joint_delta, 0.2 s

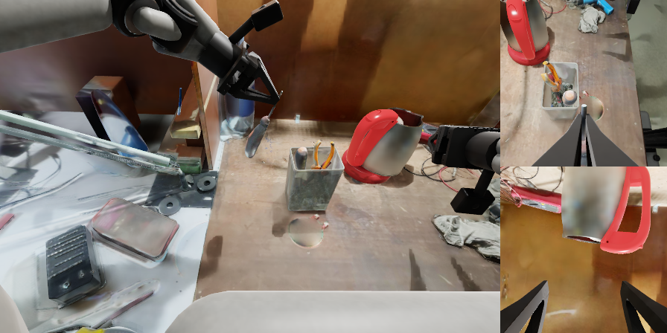R joints -90 97 -105 -128 -90 1 -30, 431 -326 258, 82 -17 -54, 17 98 -6, 62. L joints -77 59 -63 -110 60 25 -57, 455 22 339, -8 -78 -62, -99 0 12, 3. Torso joints 650. Base. Camera 66 61 567, 70 0 -72, 0 -100 0

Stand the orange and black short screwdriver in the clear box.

R500500500500500500500501 L527441539553509463484497 B500500500
